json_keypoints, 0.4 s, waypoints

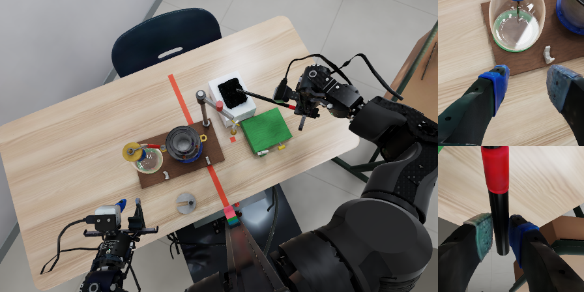R 255 -345 128, -11 -27 -96, 72 -68 11, 11. L 210 221 190, 73 -28 -62, -36 -93 0, 31. Camera 144 1 770, 18 -8 -98, -41 -91 0
{"right": {"points": [268.2, -313.5, 242.7, 243.7, -334.8, 126.1, 266.1, -355.8, 129.4]}, "left": {"points": [121.9, 254.9, 265.0, 200.3, 197.0, 190.5, 218.8, 244.5, 190.5]}}

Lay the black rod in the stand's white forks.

{"right": {"points": [172.9, -270.5, 233.9, 159.1, -299.8, 117.9, 176.8, -308.9, 119.8]}, "left": {"points": [121.9, 255.0, 265.0, 200.3, 196.7, 190.6, 219.1, 245.3, 190.6]}}
